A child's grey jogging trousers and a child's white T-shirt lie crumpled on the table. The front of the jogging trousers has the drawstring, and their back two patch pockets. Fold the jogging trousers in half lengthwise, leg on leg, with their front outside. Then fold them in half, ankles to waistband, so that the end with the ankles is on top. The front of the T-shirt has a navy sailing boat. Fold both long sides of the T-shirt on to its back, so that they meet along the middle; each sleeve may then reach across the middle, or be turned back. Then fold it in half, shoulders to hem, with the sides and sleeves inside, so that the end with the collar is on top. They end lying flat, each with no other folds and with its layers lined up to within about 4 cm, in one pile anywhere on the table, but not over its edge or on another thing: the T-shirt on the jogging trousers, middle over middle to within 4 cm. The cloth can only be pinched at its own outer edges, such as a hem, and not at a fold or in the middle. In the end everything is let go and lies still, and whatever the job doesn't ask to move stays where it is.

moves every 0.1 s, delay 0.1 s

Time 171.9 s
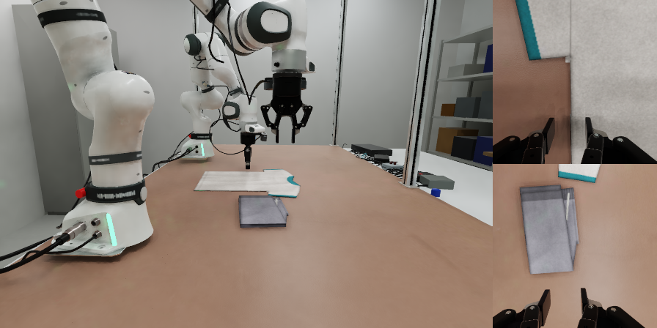C513 R526529440500600500600500498040e424419396 L502582591500600500497500400039e445426636

L508511496
L508511496
L507511496
L507510497
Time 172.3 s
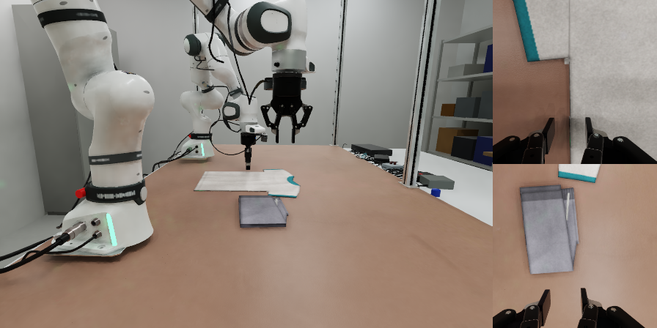C513 R526529440500600500600500498040e424419396 L502583591500600500496500400039e445427634

L505509499501500499460
L503505500501500499460
L501502500500500500461
L500498500499500500476
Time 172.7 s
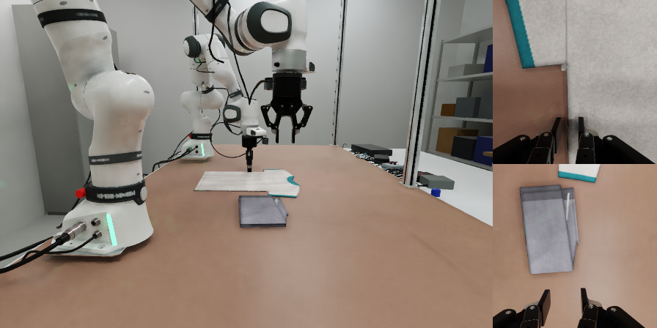C513 R526529440500600500600500498040e424419396 L504586590501600501496501400011e446429631

L498497501499500501488
L498497501499500501488
L497497501499500501488
L497497501
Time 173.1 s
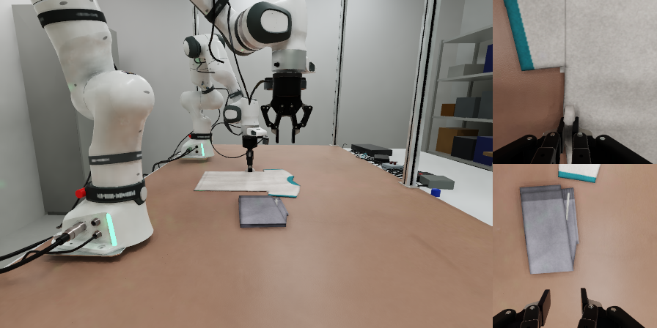C513 R526529440500600500600500498040e424419396 L505586590501600501496501400011e446429631

L497497500
L497497500
L497497500
L497497500
L497498501
L497498501
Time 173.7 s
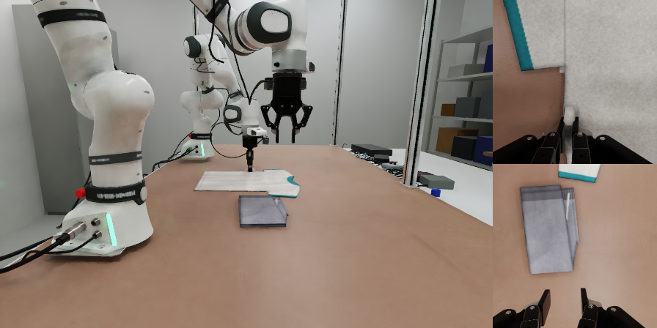C513 R526529440500600500600500498040e424419396 L504585590501600500496500400012e446429631

L497499502
L498500502
L498500501
hold
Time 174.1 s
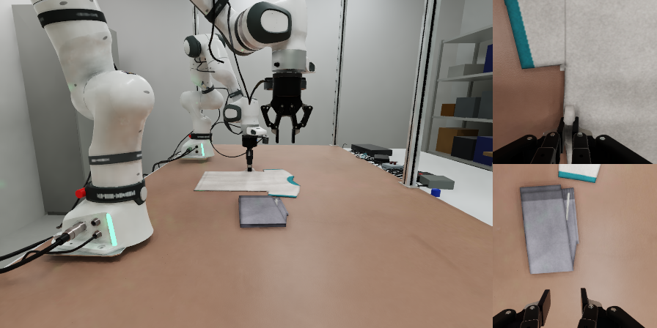C513 R526529440500600500600500498040e424419396 L504585590500600500496500400012e446428633

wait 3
L500497499
L500494498
L500476493
L500459488
L499438480505499499490
L498424472508499499490
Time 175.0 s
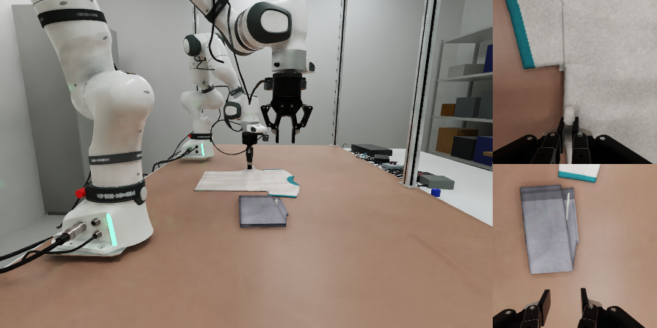C513 R526529440500600500600500498040e424419396 L504578589500600501494501400012e444425638

L498424462516498499490
L501430456523498498490
L507451450532499495490
L513471444540500491490
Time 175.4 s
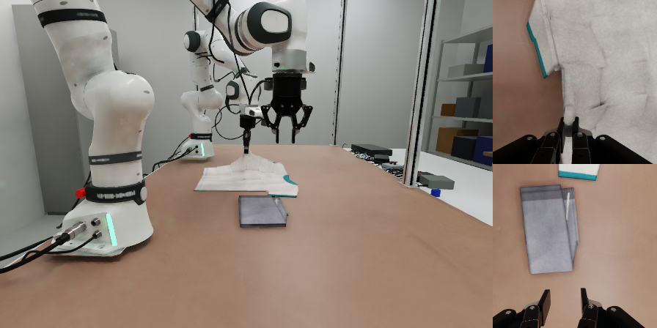C513 R526529440500600500600500498040e424419396 L498555578493598516494516401011e442423642

L518507442544501488490
L521540441546502487490
L521567451537502488490
L520582462527501490490
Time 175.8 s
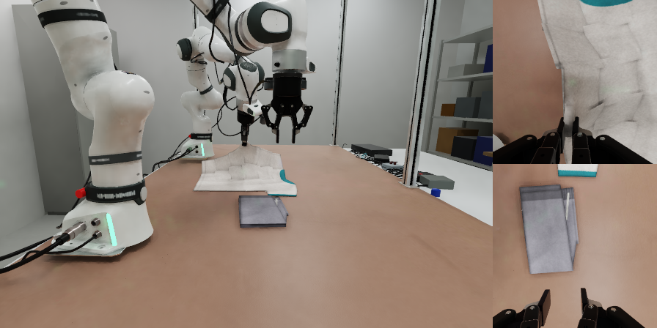C513 R526529440500600500600500498040e424419396 L498553564497586550493550414012e438438620

L518568476516500492490
L514542486509499494490
L510514490504498495490
L506498491501497496490
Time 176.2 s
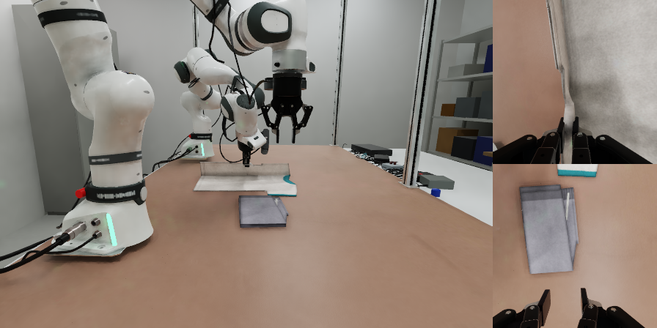C513 R526529440500600500600500498040e424419396 L501572560502579561493561421012e439458603

L504495493501497496518
L503498495501498496518
L502501497502498496518
L501503498502498496509
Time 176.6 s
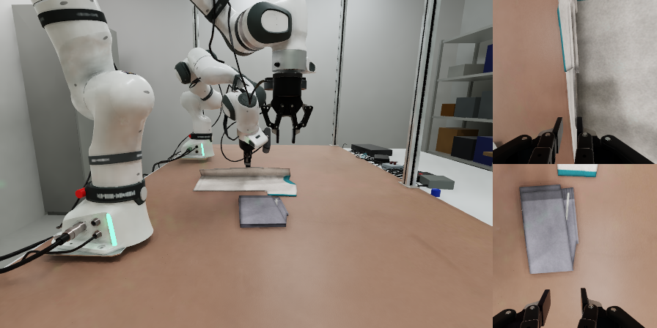C513 R526529440500600500600500498040e424419396 L502570559501580560494560421030e440458603

L501504498502498496500
L502504498502499497500
L503505498
L503504499
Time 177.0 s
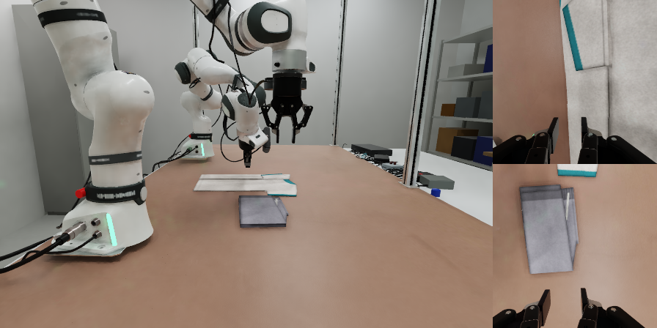C513 R526529440500600500600500498040e424419396 L502570559501579561497561421030e440459602

L503503499
L502500500
L502498500
L502493499
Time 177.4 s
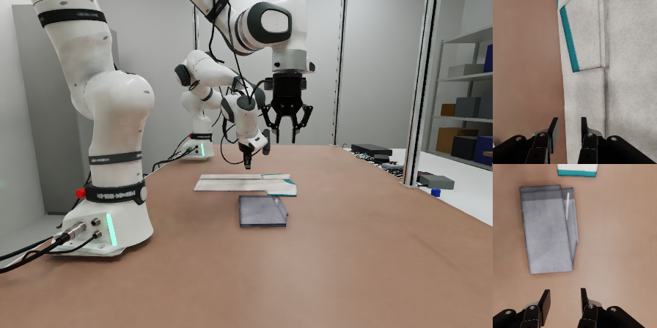C513 R526529440500600500600500498040e424419396 L502572558502578562497562422030e440461601

L501490498
L501476490498501500500
L499464482496501500500
L498455464482501501510
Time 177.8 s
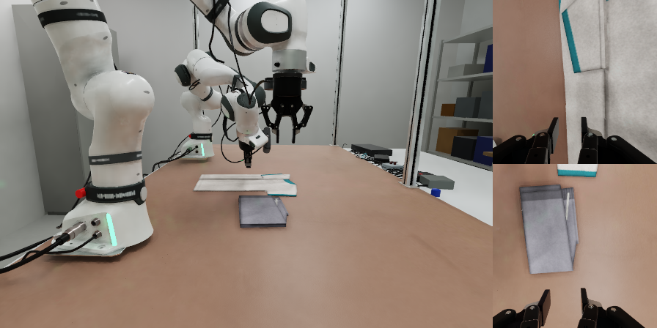C513 R526529440500600500600500498040e424419396 L502568555503579561498562421030e440459602

L497451450468501502510
L495464442460500503509
L491479443457499505500
L487510449464500506500
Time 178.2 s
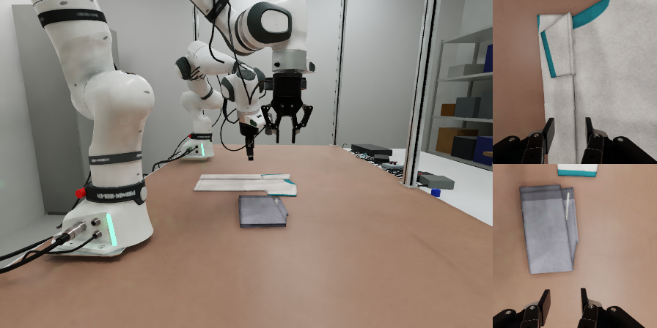C513 R526529440500600500600500498040e424419396 L505556536505594532498533405039e440452607

L485537450471500506500
L486551453479501504500
L491555454483501503500
L497542465488501502500
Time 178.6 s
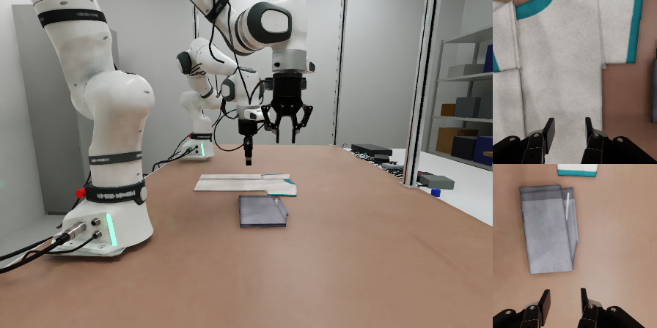C513 R526529440500600500600500498040e424419396 L501566521501600508499508400039e441450608

L500527475492502501500
L502511483494502501500
L501500488495502501500
L500496491495502501500
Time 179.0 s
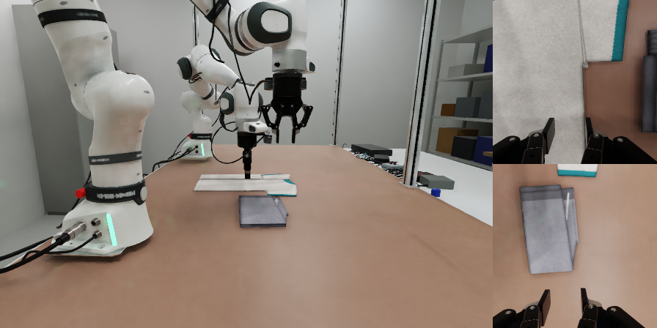C513 R526529440500600500600500498040e424419396 L501574517502600504499504400039e442455605

L500496493496502502500
L499497494496502502500
L499498495496502502500
L499498497497501501500
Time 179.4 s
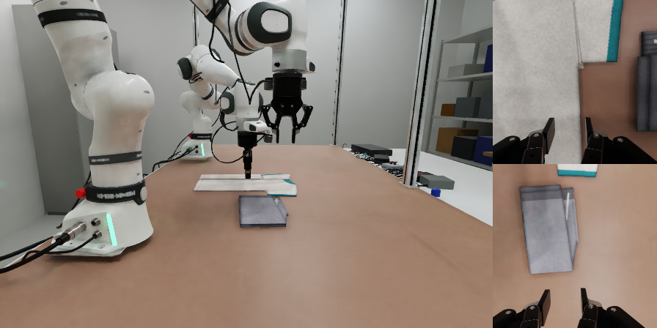C513 R526529440500600500600500498040e424419396 L502573515501600502498502400039e443455605

L498498499
L497498501
L497497501
L497498502
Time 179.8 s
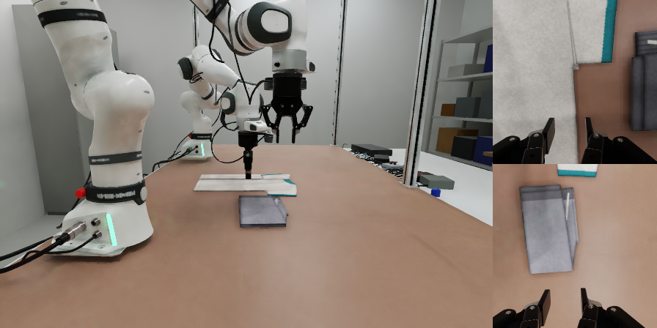C513 R526529440500600500600500498040e424419396 L502573514501600500497500400039e443455605

L498498503
L499499504
L499500504
L499501503
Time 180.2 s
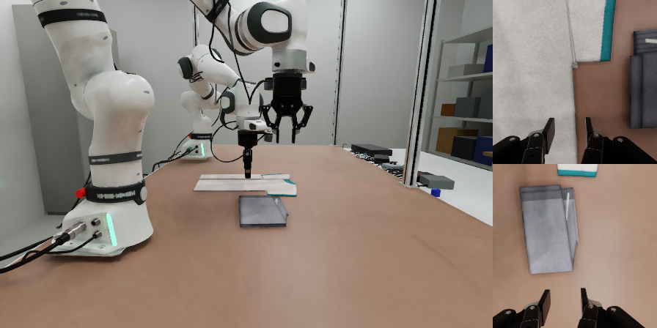C513 R526529440500600500600500498040e424419396 L501573514500600500498500400039e443454605

L500501502
hold
hold
hold
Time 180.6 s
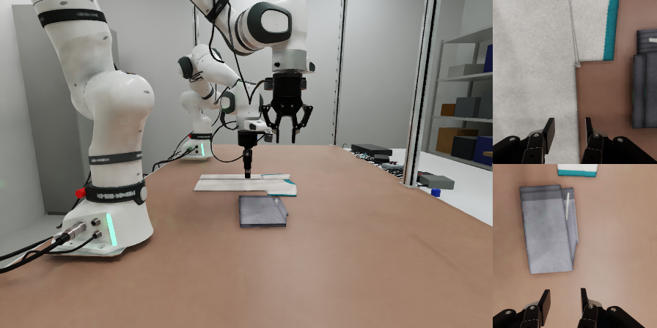C513 R526529440500600500600500498040e424419396 L501573515500600500498500400039e443454606

hold
L500506499
L500512499500499500500
L500519499
L501524498500498500500
L503525497
L504525496500497500500
